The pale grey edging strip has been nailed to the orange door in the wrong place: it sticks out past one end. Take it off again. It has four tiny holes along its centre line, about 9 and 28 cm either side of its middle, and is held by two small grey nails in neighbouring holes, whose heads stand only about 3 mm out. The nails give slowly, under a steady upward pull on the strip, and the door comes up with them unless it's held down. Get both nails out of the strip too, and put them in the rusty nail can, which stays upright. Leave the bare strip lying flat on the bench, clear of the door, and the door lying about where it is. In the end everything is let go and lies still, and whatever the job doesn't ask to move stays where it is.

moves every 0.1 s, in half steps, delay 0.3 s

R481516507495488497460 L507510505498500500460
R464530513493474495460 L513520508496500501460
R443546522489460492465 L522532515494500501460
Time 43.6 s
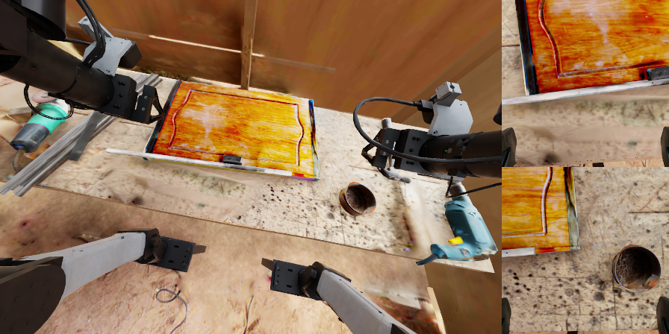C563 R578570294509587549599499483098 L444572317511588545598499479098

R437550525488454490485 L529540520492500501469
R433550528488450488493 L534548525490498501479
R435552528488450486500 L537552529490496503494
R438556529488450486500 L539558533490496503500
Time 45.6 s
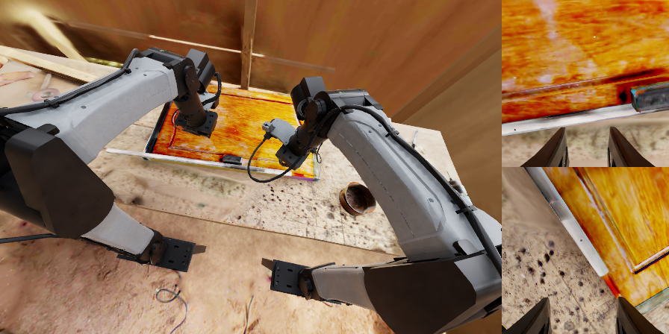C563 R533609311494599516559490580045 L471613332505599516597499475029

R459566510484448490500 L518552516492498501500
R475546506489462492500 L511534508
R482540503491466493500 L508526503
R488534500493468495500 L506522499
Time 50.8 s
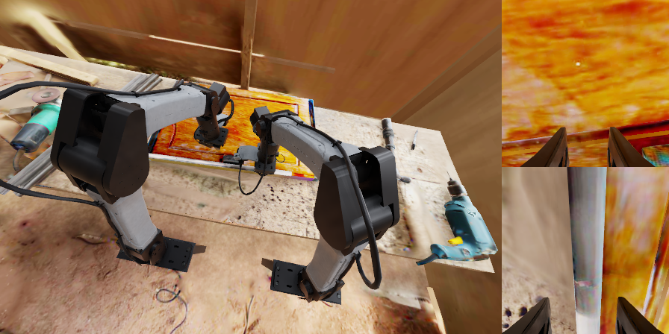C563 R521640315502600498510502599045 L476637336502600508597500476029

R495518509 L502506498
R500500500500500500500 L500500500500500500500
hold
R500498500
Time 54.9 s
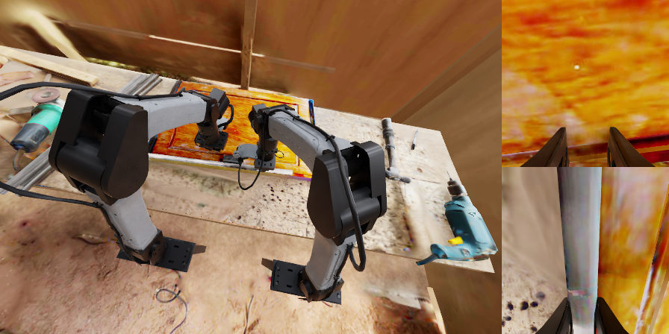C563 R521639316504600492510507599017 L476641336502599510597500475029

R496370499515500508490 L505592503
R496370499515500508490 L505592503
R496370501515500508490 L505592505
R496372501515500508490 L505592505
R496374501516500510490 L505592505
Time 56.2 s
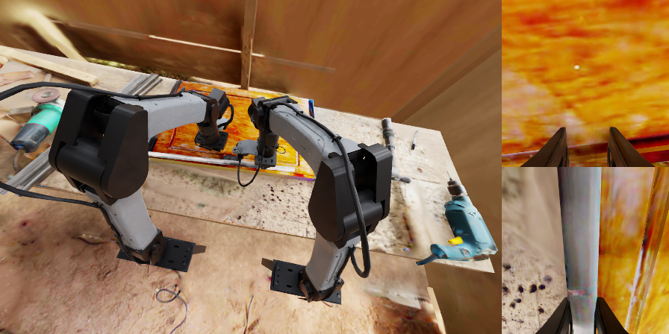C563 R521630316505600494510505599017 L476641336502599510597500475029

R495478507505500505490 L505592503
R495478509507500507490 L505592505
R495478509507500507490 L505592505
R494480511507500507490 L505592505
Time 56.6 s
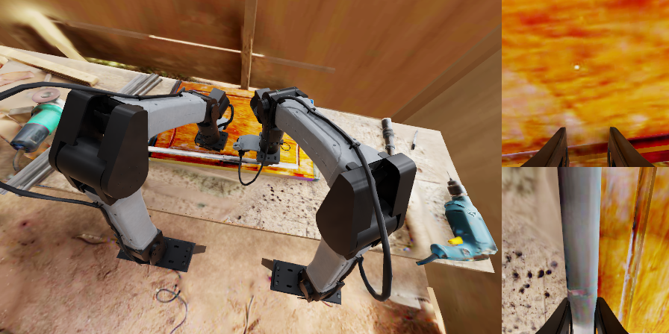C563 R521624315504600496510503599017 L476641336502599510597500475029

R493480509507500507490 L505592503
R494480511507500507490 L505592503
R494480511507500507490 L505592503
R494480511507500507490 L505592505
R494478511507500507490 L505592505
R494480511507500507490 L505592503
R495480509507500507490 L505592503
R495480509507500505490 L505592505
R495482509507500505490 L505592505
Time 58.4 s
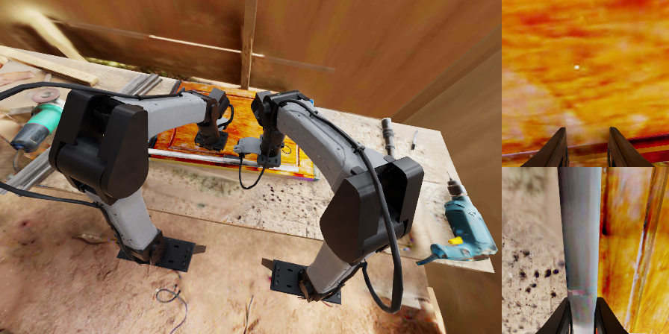C563 R521625311503600496510504599017 L476641336502599510597500475029

R481552479511504508490 L504538499494500499500
R485544492511504508490 L502538500494500501500
R487536506511504508490 L502532502494500501500
R485526520514504510490 L502528500494500499500
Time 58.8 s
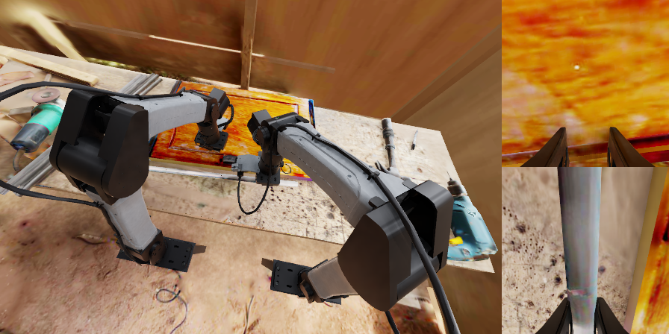C563 R520629298502600495508505600017 L476641336502599510597500475029

R486524518511504508490 L504528501494500499500
R490524514509502507490 L504528499494500499500
R492522511507502505490 L504528499494500499500
R491526509505502505490 L504528501494500499500
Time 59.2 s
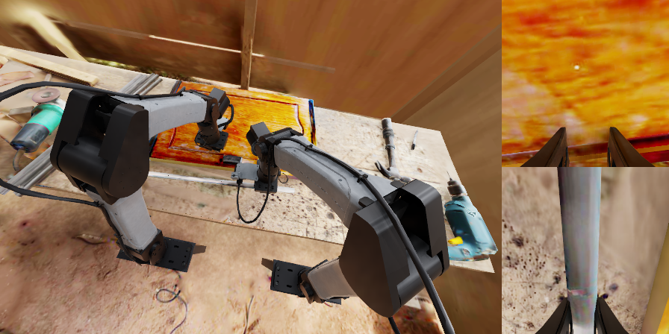C563 R520636297501600496509504600017 L476641336502599510597500475029

R493528507 L504528499494500499500
R495530505 L504528499494500499500
R494534503 L504528499
R496534503 L504528499
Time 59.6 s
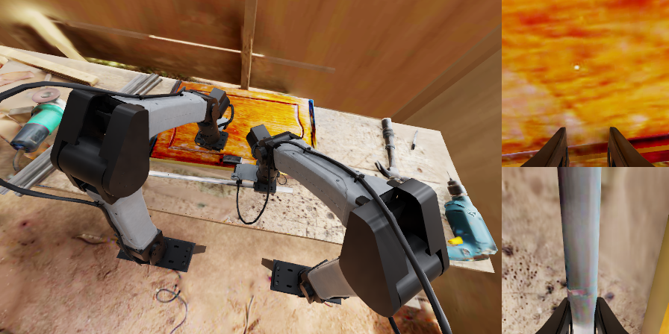C563 R519638298500600499509501600017 L476641336502600510597500475029

R494534503 L504528499
R495534505 L504528499
R495534505 L504528499
R494536503 L504528499
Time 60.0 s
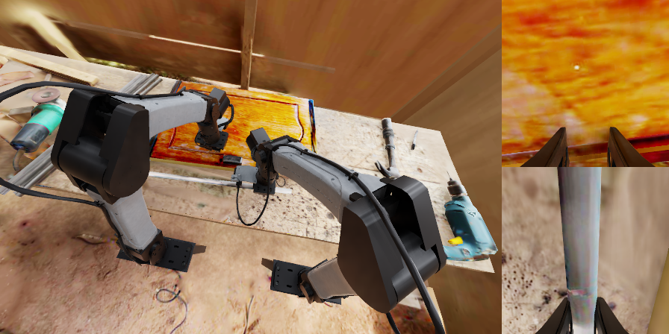C563 R519641298499600499509501600017 L476641336502600510597500475029

R496534503 L504528499
R496534503 L504528499
R498536502 L504528499
R502540500 L504528499
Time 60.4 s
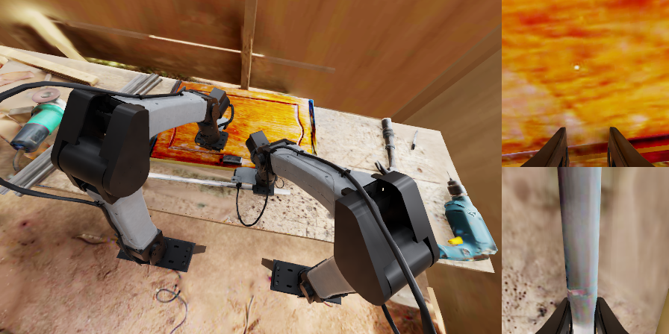C563 R519645298499600499509501600017 L476641336502600510597500475029

R506544497 L504528499
R509548495497502494490 L504528499
R513548494497502492490 L504528499
R513554492497502492490 L504528499
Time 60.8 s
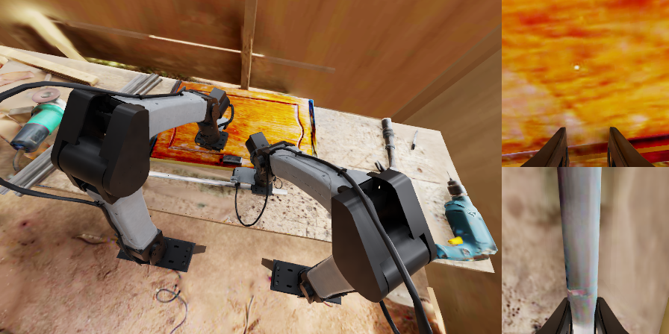C563 R517647299495600501509500600017 L476641336502600510597500475029

R513560492497502492490 L504528499
R513566492497502492490 L504528499
R513570492497502492490 L504528499
R513568492497502492490 L504528499
R513568492497502492490 L504528501
R513568492497502492490 L504528499
R513568492497502492490 L504528499
R513568492497502492490 L504528499
R513568492497502492490 L504528499
R513568492497502492490 L504528499
R513568492497502492490 L504528499
R513576492497502492490 L504528499
R513584492497502492490 L504528499
R513584492497502492490 L504528499
R511588494497502492490 L504528499
R511594494497502492490 L504528499
R512596496497502492490 L504528499
R512596498499502494490 L504528499
R512602496499502494490 L504528499
R510602497499502494490 L504528499
R512602496499502494490 L504528499
R512602496499502494490 L504528499
R512602496499502494490 L504528501
R512602496499502494490 L504528499
R512602496499502494490 L504528499
R512602496499502494490 L504528499
R512602496499502494490 L504528501
R512602496499502494490 L504528499
R500500500500500500490 L504528501
L504528499
R503510493 L504528499
R501510496 L504528499
R502510498 L504502501
R502510498 L504476501
R502510498 L500440484492496501500
R501512496 L493406467492492503500
R501512496 L483416440492490503500
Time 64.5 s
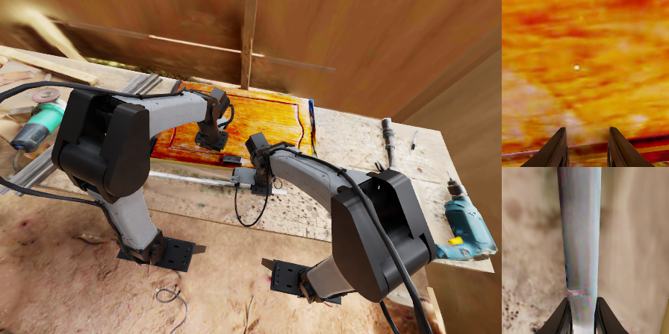C563 R517647299495600501509499600018 L476641336502600509597500475029

R502510498 L478432418494488503500
R502510498 L474456403494488503500
R502510498 L478478420492490503500
R501510496 L479488424495490505500
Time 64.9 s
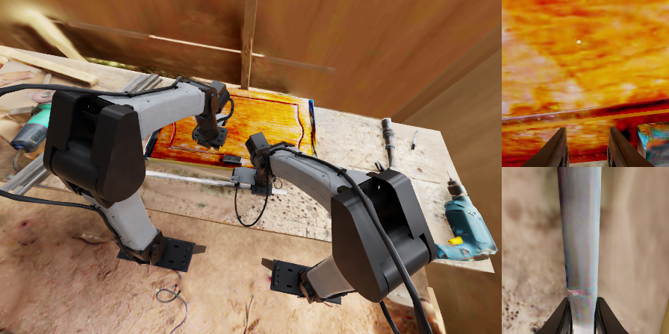C563 R517647299495600501509499600017 L475632332501600506598500478029

R502510498 L479490426497488505500
R502510498 L476490417497488505500
R502510498 L479484438500490502500
R502510498 L481496452501490504500
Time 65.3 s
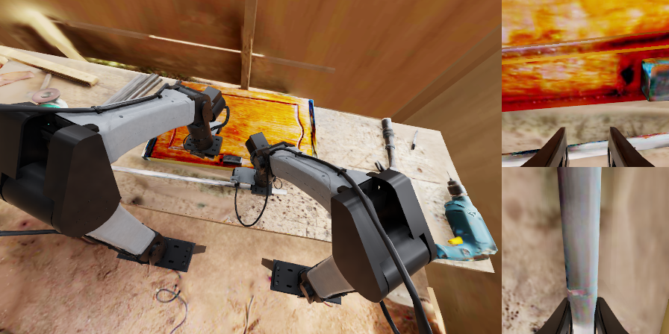C563 R517647299495600501509499600017 L471630317499600501598501483029

R504510497 L484512462499490504500
R502510498 L487520464499492504500
R502510498 L490516473500492502500
R502510498 L493508483504494501500
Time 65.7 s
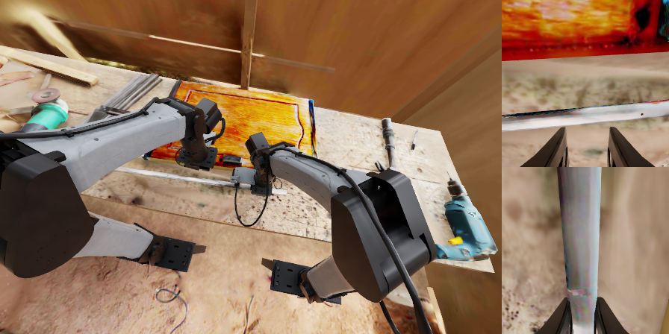C563 R517647299495600501509499600017 L469630308498600499599502486029

R502510498 L497498494506496501500
R502510498 L498500500506496501500
R502510498 L498504502506496501500
R502510498 L496508503506498501500
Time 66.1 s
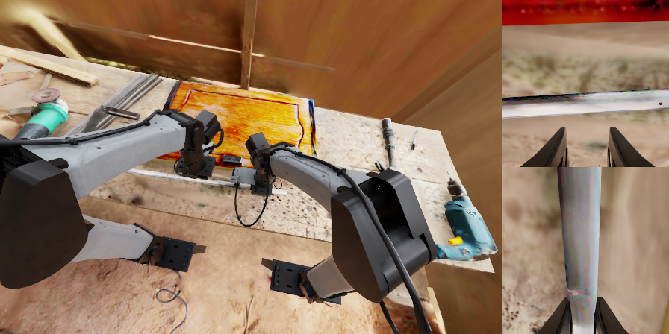C563 R517647299495600501509499600017 L467634303497600496599503489029

R504510497 L496510501
R502510498 L498510502504498501500
R502510498 L499506504
R502510498 L499500504
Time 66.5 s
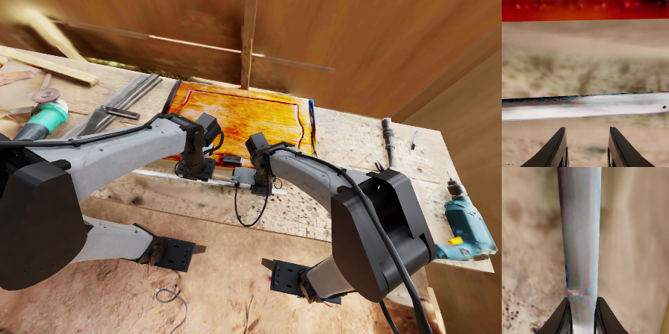C563 R517647299495600501509499600017 L467636302497600497599503490029

R504510497
R502510498
R502510498 L496500499
R502510498 L496500499
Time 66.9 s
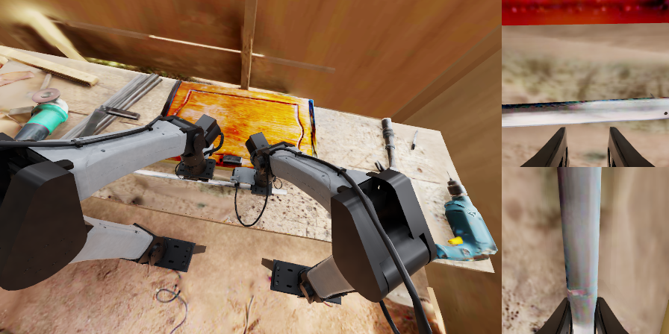C563 R517647299495600501509499600017 L467637303497600498599502490029

R504510497
R504510497
R502510498
R503512495 L498508500
R503512495 L498516502
R505514495 L498522502
R505516493497500496490 L501524504
R507520493495500495490 L499524504
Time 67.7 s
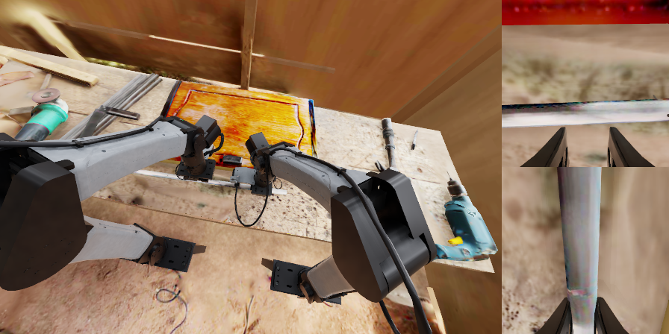C563 R517647299495600501509499600017 L467638303496600498600503491029

R511524490495500495490 L498520502500500502500
R513526490495500493490 L496518501498500502500
R514530488495500493490 L492522497
R516534486493500491490 L489528495495498505500
